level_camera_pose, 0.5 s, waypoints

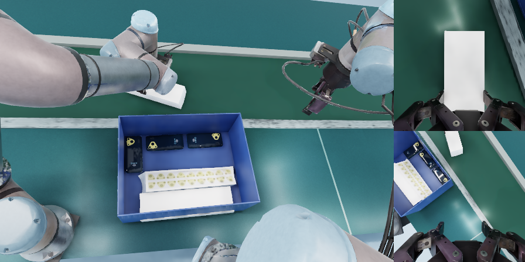R 423 554 398, 0 100 1, 51 0 86, 87. L -62 844 612, 0 100 0, -25 0 -97, 87. Camera 862, 15 88 44, 99 -16 0
R606638350500600501551500586087 L484711403500600500475500403087

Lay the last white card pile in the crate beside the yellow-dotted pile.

L484712403500600500475500403048
